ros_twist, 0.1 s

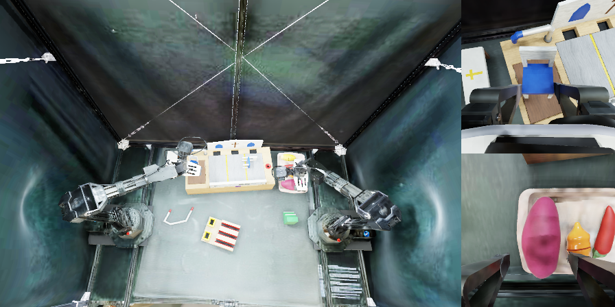R 210 -315 82, 0 -1 -100, 100 -2 0, 64. L 241 191 161, 47 -21 -86, -22 -97 12, 42. Camera -198 29 1249, 43 -2 -90, 2 -100 3

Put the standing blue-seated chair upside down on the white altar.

right_twist: {linear: {x: 0.000, y: 0.000, z: 0.000}, angular: {x: 0.00, y: 0.00, z: 0.00}}
right_gripper: {position: 0.065}
left_twist: {linear: {x: 0.002, y: -0.013, z: -0.001}, angular: {x: -0.13, y: 0.59, z: 0.36}}
left_gripper: {position: 0.000}
